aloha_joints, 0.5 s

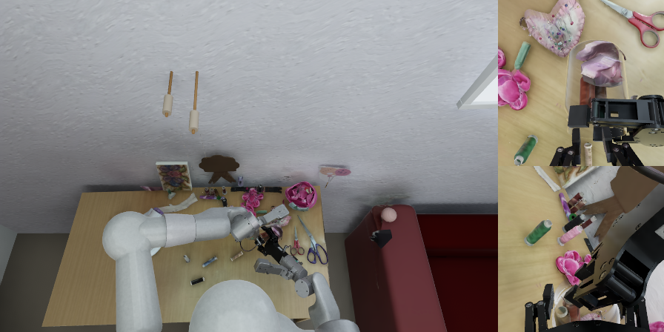R joints -28 15 -9 -114 -44 -11 23, 380 -74 119, 76 57 -30, 57 -37 74, 66. L joints -93 11 114 -93 -123 47 30, 379 -60 129, 15 -19 -97, -86 -51 -3, 24. Camera 43 -19 1314, 48 -1 -88, -5 -100 -1
[-1.630, 0.186, 1.983, -1.616, -2.143, 0.826, 0.528, 0.34, -0.485, 0.262, -0.155, -1.990, -0.760, -0.191, 0.401, 0.93]

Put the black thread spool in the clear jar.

[-1.650, 0.313, 1.981, -1.754, -2.081, 0.797, 0.496, 0.33, -0.485, 0.262, -0.155, -1.990, -0.760, -0.191, 0.401, 0.63]
